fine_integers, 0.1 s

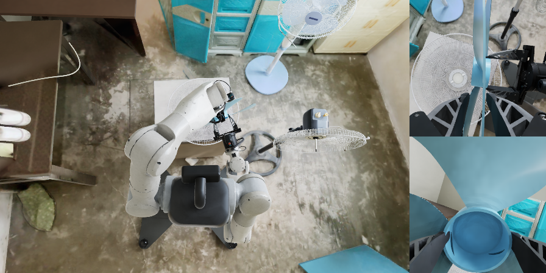R 389 -136 286, 94 31 13, 26 -92 30, 71. L 382 -96 426, 18 -22 -96, -92 -38 -9, 21. Camera -23 39 1409, 27 -7 -96, -3 -100 7
38850,-13606,28583,-19629,-6277,-23584,7056,38212,-9552,42568,25118,-16958,4262,2145

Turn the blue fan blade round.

38856,-13600,28602,-19621,-6264,-23591,3055,38197,-9567,42603,25129,-16940,4226,0
